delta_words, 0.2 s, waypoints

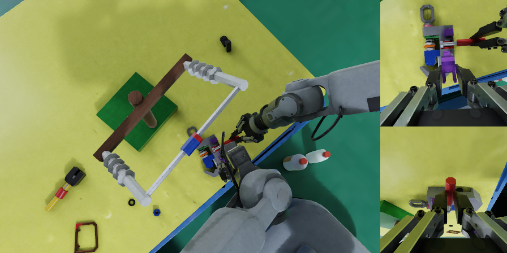R 136 909 131, -46 86 -23, 47 1 -89, 13. L 107 860 60, -13 96 26, 89 0 46, 21. Camera 957, 0 98 19, 100 0 0

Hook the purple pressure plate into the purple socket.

R down 6 away 1 tipaway 0 close 13 L tipaway 0 close 21
